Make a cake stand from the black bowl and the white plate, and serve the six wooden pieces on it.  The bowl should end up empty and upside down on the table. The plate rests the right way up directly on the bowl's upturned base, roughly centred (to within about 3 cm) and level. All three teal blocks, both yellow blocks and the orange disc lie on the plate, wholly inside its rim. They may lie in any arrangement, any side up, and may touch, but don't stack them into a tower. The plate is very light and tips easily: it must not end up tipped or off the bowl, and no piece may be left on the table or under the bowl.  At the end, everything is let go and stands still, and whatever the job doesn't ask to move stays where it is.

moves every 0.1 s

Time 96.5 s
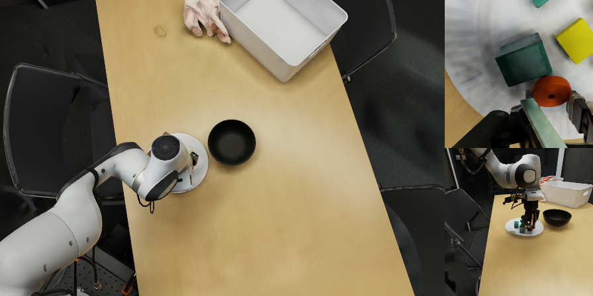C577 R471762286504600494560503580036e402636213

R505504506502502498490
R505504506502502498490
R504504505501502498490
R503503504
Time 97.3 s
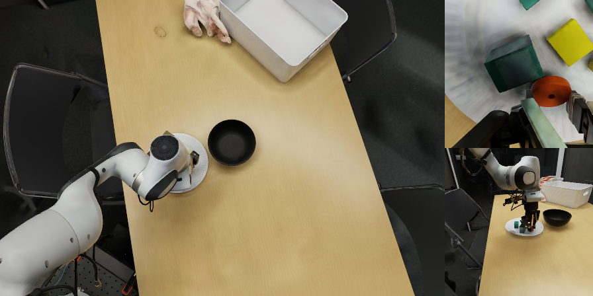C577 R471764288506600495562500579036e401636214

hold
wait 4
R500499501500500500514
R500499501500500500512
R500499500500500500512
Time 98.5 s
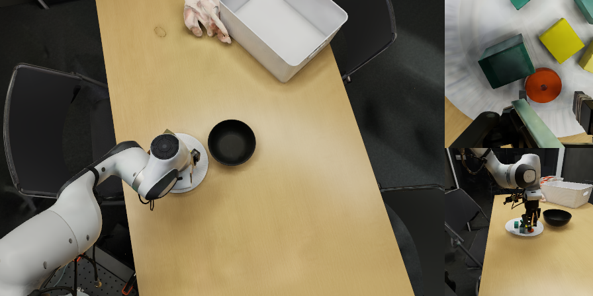C577 R472761290506600497563499578048e401635213

R496444498511512508500
R500444497515516511500
R505449496516518512500
R515464498517518513500
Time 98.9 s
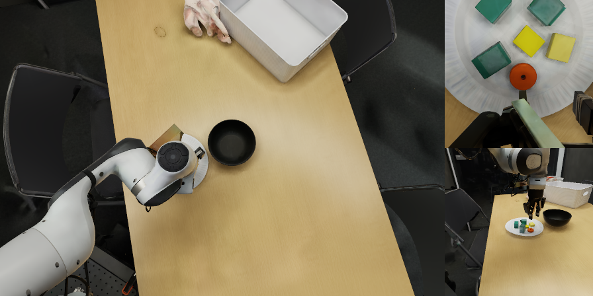C577 R475745292498599512576494565048e401631206

R523477503517517513500
R531489509517515512500
R537496514516514512500
R530500513512509509500
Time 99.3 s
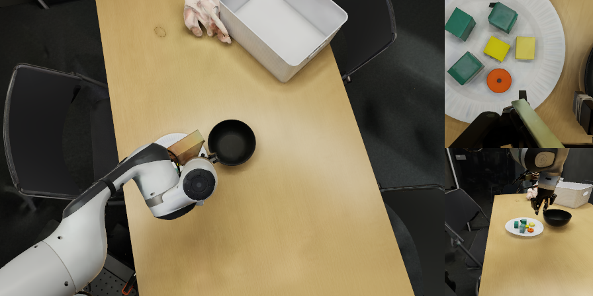C577 R484740293491595530587493548048e405631203

R533504516512509509500
R536505520513511509500
R530504518511508508500
R535503517512509508500
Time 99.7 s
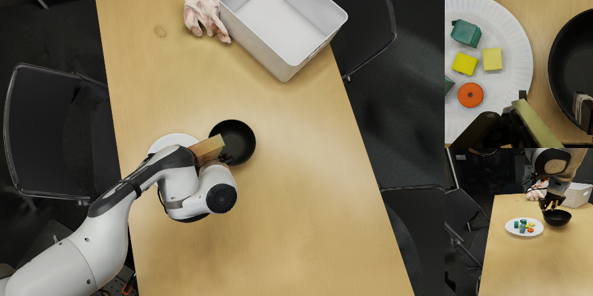C577 R493740298489590543593494536048e411635205

R538502519514511509500
R532501516512508507500
R536502516513509508500
R539502518514511509500
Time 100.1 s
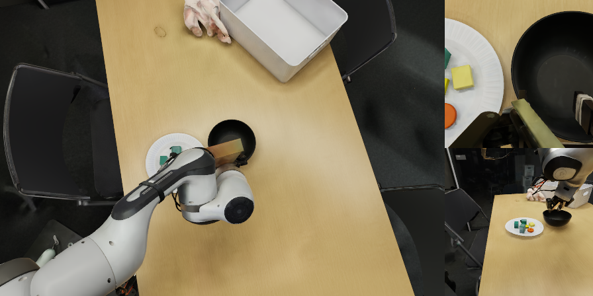C577 R503740302489583555597498523048e417641207

R532501516512508507500
R536502516513509508500
R540502518514511509500
R533501516512509507500
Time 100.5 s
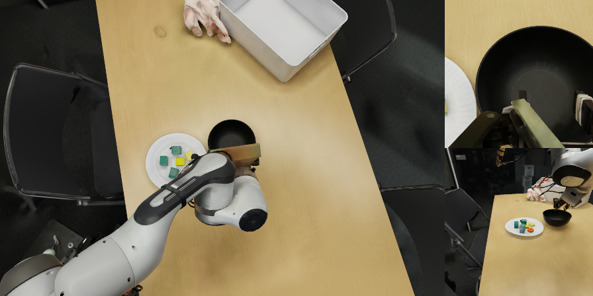C577 R513740306490575566599503511048e424647207

R535502515512509507500
R532501514512509507500
R531500515512509507500
R527500511509508506500
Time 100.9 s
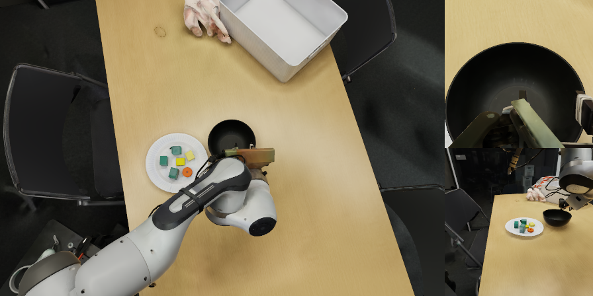C577 R521740310493567574600507503048e429652208

R524500509508507506500
R521500508507506506500
R519499508507506505500
R517500506506505505500
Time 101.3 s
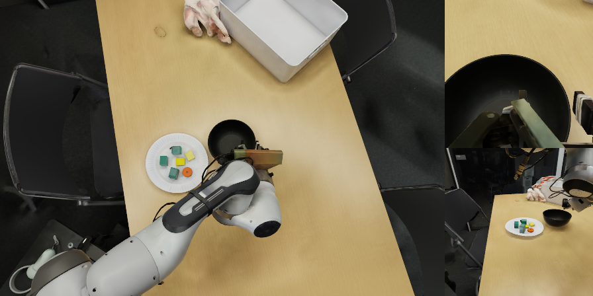C577 R526740312495562578599511498048e432657208

R516500505505505504500
R515500504505505504500
R515500504505505504500
R514500503504505504500
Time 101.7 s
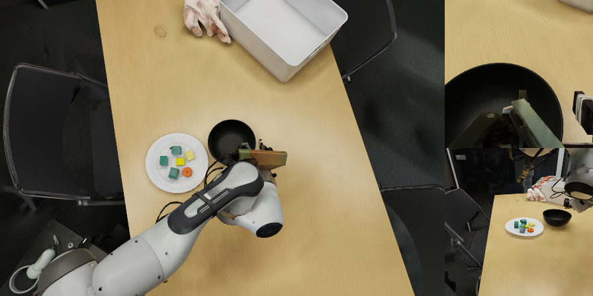C577 R528740314496559581599513495048e433659208

R512501501503504503500
R510501500502503502500
R508501500502502502500
R507500500502502502500
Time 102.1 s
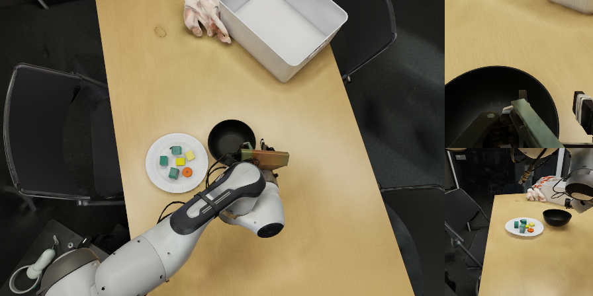C577 R530740314497558581599514494048e434660208

R506500499502502502500
R506500499502502502500
R505501498
R504501499
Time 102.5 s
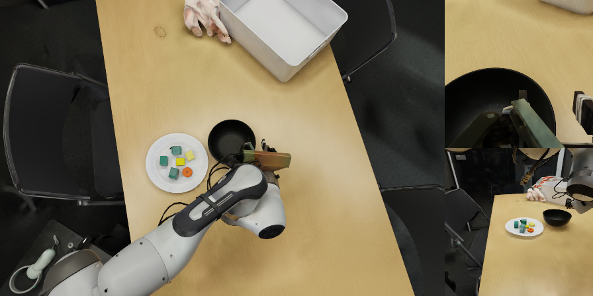C577 R531740314497557582598516493048e435661207

R502501500
hold
hold
hold
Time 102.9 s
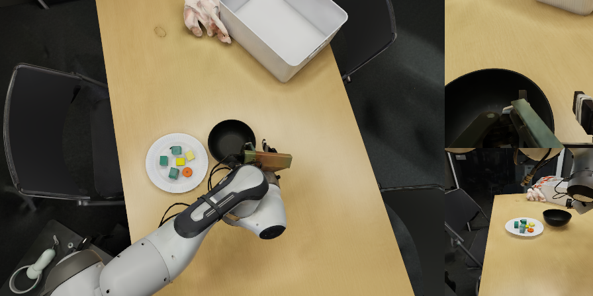C577 R531740314497556583598516493048e436662207

hold
hold
hold
R500509502499500500489
R499518504499500500489
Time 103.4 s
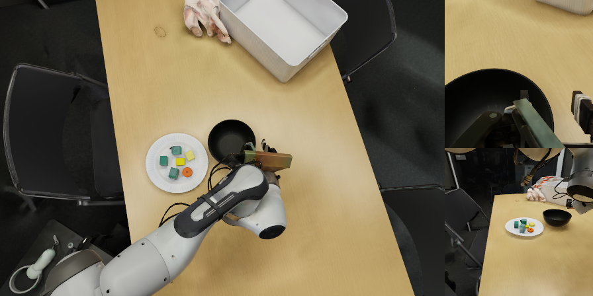C577 R531741314497556583598516492041e436662207

R499517504499500500491
R500520506
R501519506
R501517507
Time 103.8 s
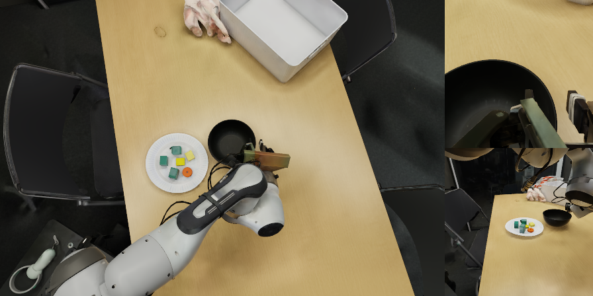C577 R531747315497557582598518492036e437665208

R501514506
R501512505
R502510505
R502509505
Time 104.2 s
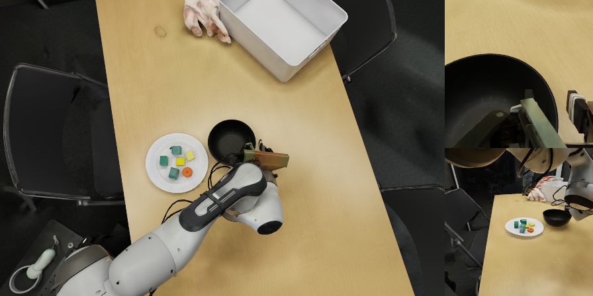C577 R531751316497557582598518491036e437668209

R501509505500499497500
R501510505500499497500
R500509504501498497500
R500506503501498497500
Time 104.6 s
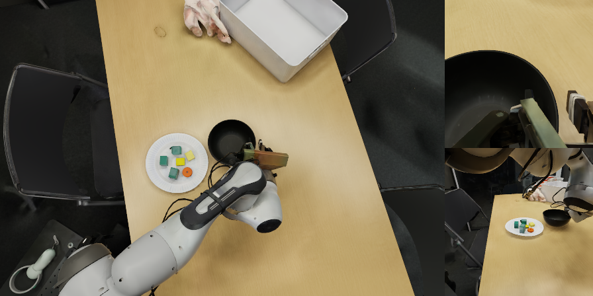C577 R531753316497557582598518491036e438669210

R501503502501498497500
R501501502501498497500
R501500502501498497500
R500500501501498497500
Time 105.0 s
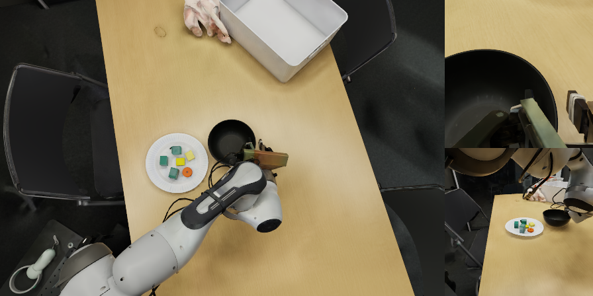C577 R531754317497557582598517492036e438670210

hold
hold
hold
hold
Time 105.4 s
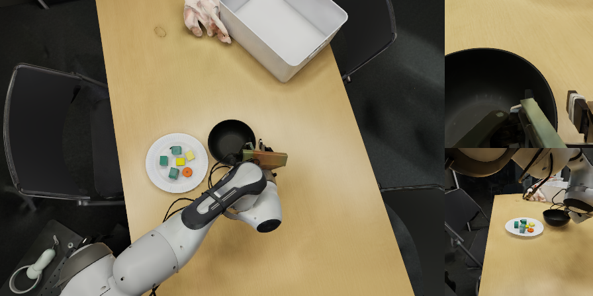C577 R531754317497557582599515493036e438670210

hold
hold
R500500500500500501464
R500500500500500501464
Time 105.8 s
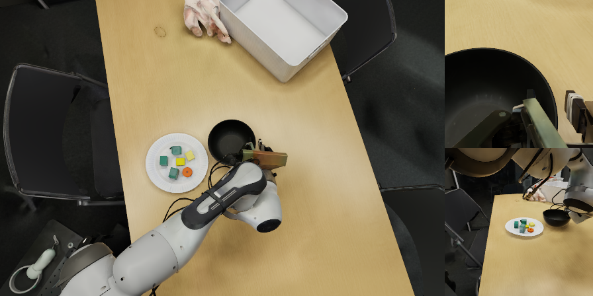C577 R531754317497557582599515493028e438671210

R500500500500500501467
R500500500500500501476
R500500500500500501486
R500500500499500501492
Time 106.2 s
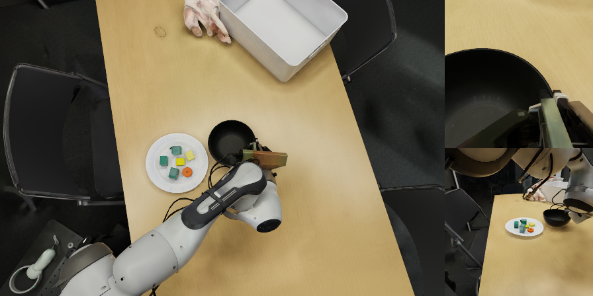C577 R531754317497557582599515493008e438671210

R500500500499500501493
R499500500499500501493
hold
hold
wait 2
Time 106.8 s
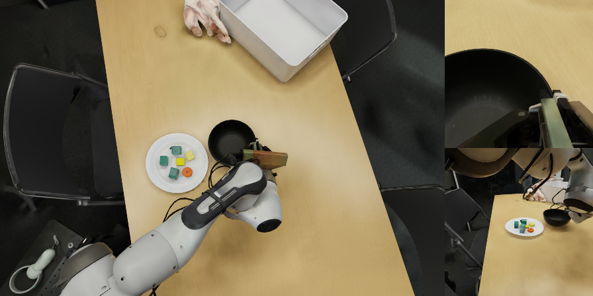C577 R531754317497557582598516492008e438671210

R499496499499499499493
R499492499500499498493
R498482502500495490493
R496473504501492483493
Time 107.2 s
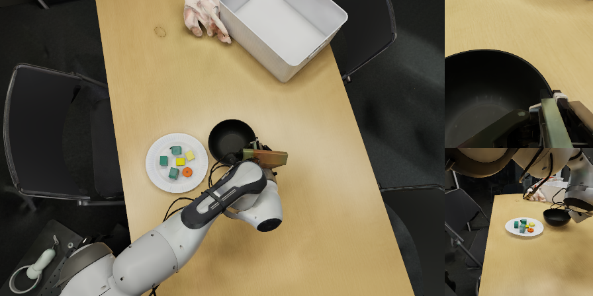C577 R531752318497556583599513494008e438670210

R493465505501489477493
R491462504501488474493
R489461502501488473493
R486463500501488472493
